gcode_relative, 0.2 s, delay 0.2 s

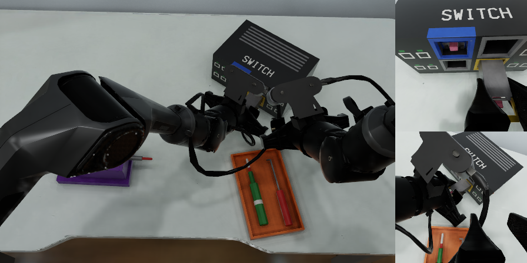R 340 -176 128, 69 9 -71, 24 -97 11, 47. L 426 -115 35, 61 -47 -64, -61 -79 0, 30. Camera 1 0 707, 48 -1 -88, 0 -100 1

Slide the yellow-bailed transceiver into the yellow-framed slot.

T1 G91 G1 X0.0 Y0.0 Z0.0 A0.0 B0.0 C0.0 S48.4
T2 G91 G1 X5.2 Y-3.6 Z0.0 A0.0 B0.0 C0.0 S0.0
